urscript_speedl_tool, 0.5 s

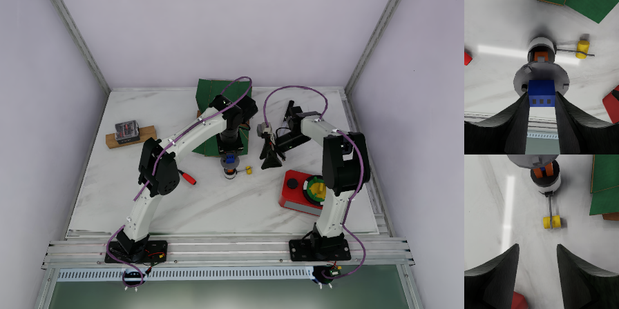R 117 868 492, -83 54 -17, -5 22 97, 46. L -5 825 491, -3 98 18, 99 0 16, 30. Camera 960, 0 86 51, 100 0 0

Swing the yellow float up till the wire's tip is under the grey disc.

speedl(in_tool([-0.007, 0.017, 0.029, 0.00, 0.14, -0.25]), a=5) # right
rq_move(114) # right
speedl(in_tool([0.000, -0.001, 0.000, 0.00, 0.00, 0.00]), a=5) # left
rq_move(255) # left
